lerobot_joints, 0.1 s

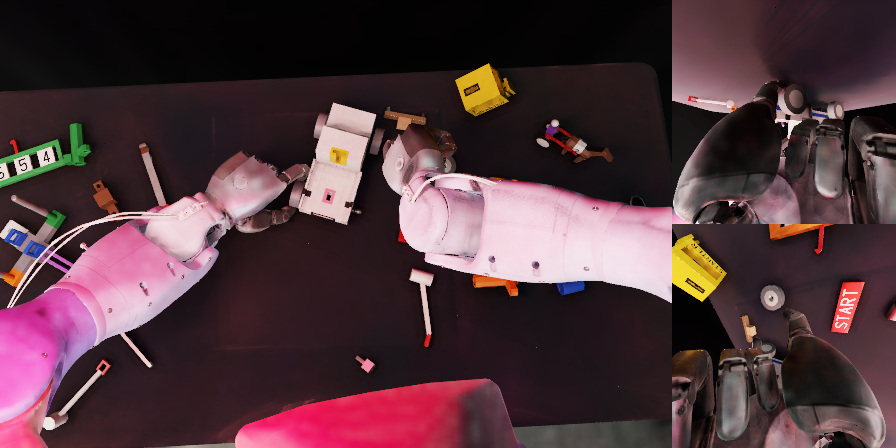R joints 100 -30 -39 94 -110 20 -37, 503 -148 73, 35 -49 -80, -89 -43 -12, 58, tips -58 -55 201, -55 -124 203, -28 -75 101, -8 -76 93, 11 -84 84. L joints 81 -32 -33 68 -94 -36 8, 490 66 25, 15 -43 -89, 84 -42 34, 41, tips -51 70 197, -50 123 196, -28 79 96, -7 80 91, 12 87 82. Camera 240 24 946, 20 -2 -98, -11 -99 0
{"right_j1.pos": 100.1, "right_j2.pos": -30.3, "right_j3.pos": -39.3, "right_j4.pos": 93.8, "right_j5.pos": -110.3, "right_j6.pos": 19.9, "right_j7.pos": -36.9, "right_grip.pos": 61, "right_thumb_x.pos": -58.2, "right_thumb_y.pos": -54.9, "right_thumb_z.pos": 201.3, "right_index_x.pos": -54.9, "right_index_y.pos": -124.2, "right_index_z.pos": 202.7, "right_middle_x.pos": -28.2, "right_middle_y.pos": -74.6, "right_middle_z.pos": 100.9, "right_ring_x.pos": -8.3, "right_ring_y.pos": -75.7, "right_ring_z.pos": 92.6, "right_little_x.pos": 11.3, "right_little_y.pos": -83.9, "right_little_z.pos": 83.7, "left_j1.pos": 80.7, "left_j2.pos": -31.9, "left_j3.pos": -32.5, "left_j4.pos": 68.0, "left_j5.pos": -94.5, "left_j6.pos": -35.8, "left_j7.pos": 7.7, "left_grip.pos": 42, "left_thumb_x.pos": -50.9, "left_thumb_y.pos": 70.4, "left_thumb_z.pos": 196.9, "left_index_x.pos": -49.9, "left_index_y.pos": 122.9, "left_index_z.pos": 196.5, "left_middle_x.pos": -27.7, "left_middle_y.pos": 78.9, "left_middle_z.pos": 96.4, "left_ring_x.pos": -6.9, "left_ring_y.pos": 80.2, "left_ring_z.pos": 90.8, "left_little_x.pos": 12.4, "left_little_y.pos": 86.7, "left_little_z.pos": 82.2}

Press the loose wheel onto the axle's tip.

{"right_j1.pos": 98.2, "right_j2.pos": -30.8, "right_j3.pos": -37.5, "right_j4.pos": 93.6, "right_j5.pos": -115.3, "right_j6.pos": 24.7, "right_j7.pos": -35.2, "right_grip.pos": 64, "right_thumb_x.pos": -58.2, "right_thumb_y.pos": -55.0, "right_thumb_z.pos": 201.3, "right_index_x.pos": -54.8, "right_index_y.pos": -124.0, "right_index_z.pos": 202.7, "right_middle_x.pos": -28.2, "right_middle_y.pos": -74.6, "right_middle_z.pos": 100.9, "right_ring_x.pos": -8.3, "right_ring_y.pos": -75.7, "right_ring_z.pos": 92.6, "right_little_x.pos": 11.3, "right_little_y.pos": -83.9, "right_little_z.pos": 83.7, "left_j1.pos": 80.7, "left_j2.pos": -31.9, "left_j3.pos": -32.5, "left_j4.pos": 68.0, "left_j5.pos": -94.5, "left_j6.pos": -35.8, "left_j7.pos": 7.7, "left_grip.pos": 0, "left_thumb_x.pos": -50.7, "left_thumb_y.pos": 70.4, "left_thumb_z.pos": 196.9, "left_index_x.pos": -49.8, "left_index_y.pos": 122.8, "left_index_z.pos": 196.5, "left_middle_x.pos": -27.8, "left_middle_y.pos": 78.9, "left_middle_z.pos": 96.4, "left_ring_x.pos": -6.9, "left_ring_y.pos": 80.1, "left_ring_z.pos": 90.8, "left_little_x.pos": 12.4, "left_little_y.pos": 86.7, "left_little_z.pos": 82.2}
